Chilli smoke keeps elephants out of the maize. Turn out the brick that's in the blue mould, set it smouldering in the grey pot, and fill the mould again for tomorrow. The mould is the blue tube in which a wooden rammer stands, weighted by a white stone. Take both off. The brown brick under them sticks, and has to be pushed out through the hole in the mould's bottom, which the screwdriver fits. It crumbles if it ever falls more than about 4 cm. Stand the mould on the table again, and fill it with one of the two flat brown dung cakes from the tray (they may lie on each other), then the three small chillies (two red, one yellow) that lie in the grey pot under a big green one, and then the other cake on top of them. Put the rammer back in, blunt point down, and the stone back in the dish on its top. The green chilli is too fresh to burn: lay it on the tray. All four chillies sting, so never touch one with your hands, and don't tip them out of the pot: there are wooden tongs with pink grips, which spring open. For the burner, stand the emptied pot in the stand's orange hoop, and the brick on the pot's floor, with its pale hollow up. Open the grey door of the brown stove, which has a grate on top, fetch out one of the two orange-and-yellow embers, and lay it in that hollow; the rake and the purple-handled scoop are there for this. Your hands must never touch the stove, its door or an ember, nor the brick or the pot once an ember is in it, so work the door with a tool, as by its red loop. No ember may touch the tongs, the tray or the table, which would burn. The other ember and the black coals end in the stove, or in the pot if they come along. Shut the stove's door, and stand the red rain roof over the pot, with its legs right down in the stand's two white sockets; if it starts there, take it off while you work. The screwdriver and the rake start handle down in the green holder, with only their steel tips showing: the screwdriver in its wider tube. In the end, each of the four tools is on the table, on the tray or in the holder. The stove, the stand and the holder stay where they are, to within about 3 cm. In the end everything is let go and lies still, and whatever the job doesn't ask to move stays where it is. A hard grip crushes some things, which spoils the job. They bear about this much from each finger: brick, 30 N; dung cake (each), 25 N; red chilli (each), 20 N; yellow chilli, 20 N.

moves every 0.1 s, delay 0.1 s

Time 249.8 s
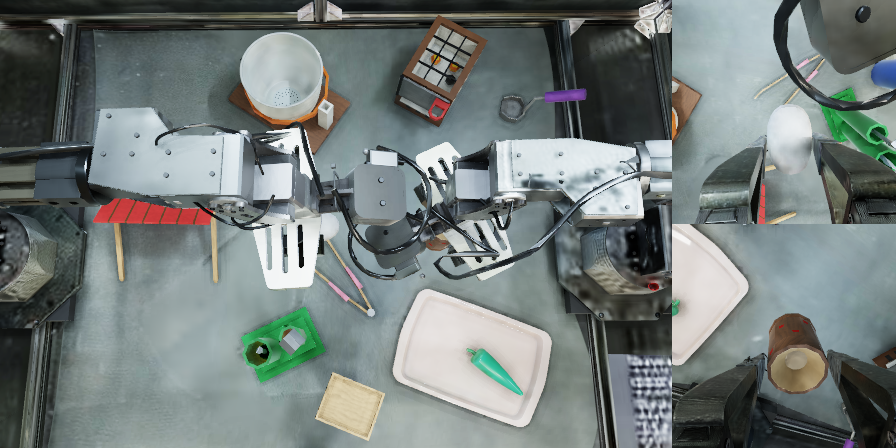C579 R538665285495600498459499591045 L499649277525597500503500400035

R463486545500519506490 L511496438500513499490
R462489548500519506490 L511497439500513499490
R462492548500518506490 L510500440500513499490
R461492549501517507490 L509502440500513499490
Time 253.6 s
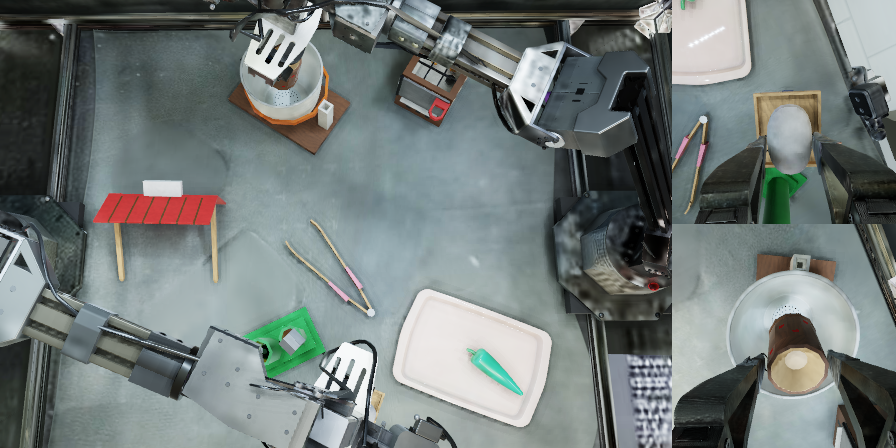C579 R487677347481598509545500589045 L510676228526596489462500408035

R498540499497500493490 L500513501
R498537499497500493490 L501513502
R499534499497500494490 L501512501
R500530498498499495490 L501508501
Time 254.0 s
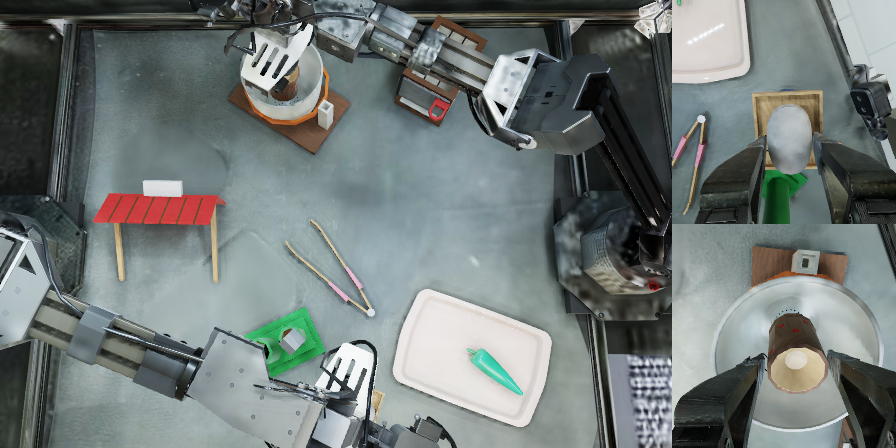C579 R486688347487599506546500589045 L510678228524597490462500408035

R500527498498499496490 L501504501
R499524498498499496490
R500523498498499496490
R501518498499500497490
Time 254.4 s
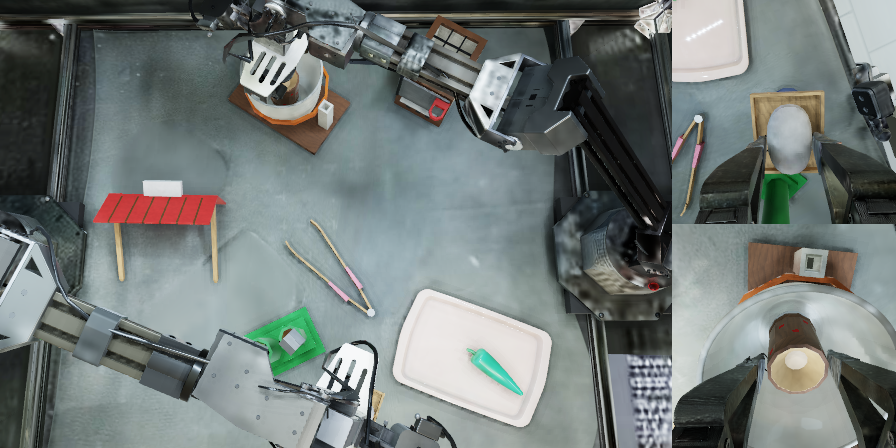C579 R486693347489599505546500589045 L510679228523597490462500408035

R501514497
R501513497
R502512497
R502512496499499497490
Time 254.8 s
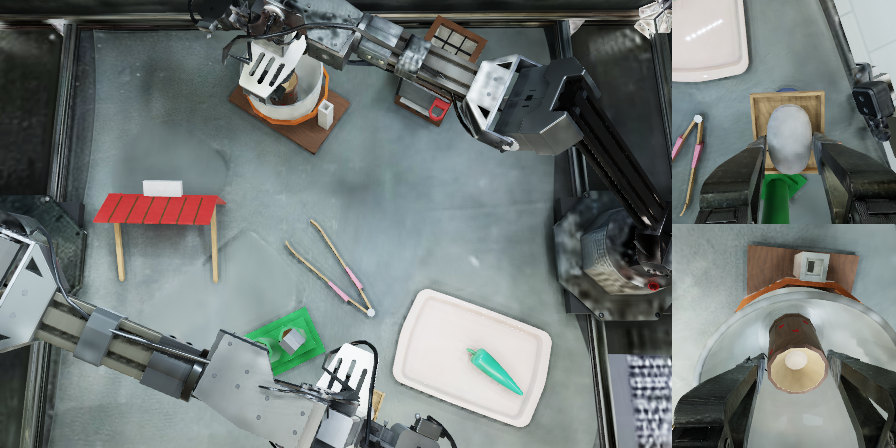C579 R485694348489599505546500589045 L510680228523597490462500408035

R502513496499499497490
R502511497
R501507497
R501505497
